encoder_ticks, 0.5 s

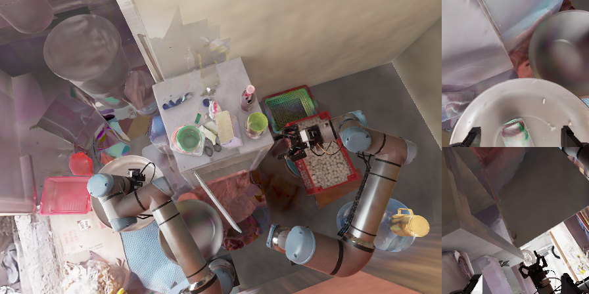R joints 53 -90 72 -25 -41 -120, 452 -146 712, 8 90 -43, -89 26 37, 87. L joints 102 -86 78 -83 -99 -56, 494 425 571, 5 -14 -99, -93 35 -9, 88. Camera 266 142 1705, 25 -9 -96, -31 -95 0
2646,1023,2871,1768,1585,681,87,3211,1074,2939,1100,924,1405,88

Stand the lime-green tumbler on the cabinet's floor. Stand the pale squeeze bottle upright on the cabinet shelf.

2647,1057,2818,1757,1599,645,87,3248,1113,2946,1074,903,1377,88
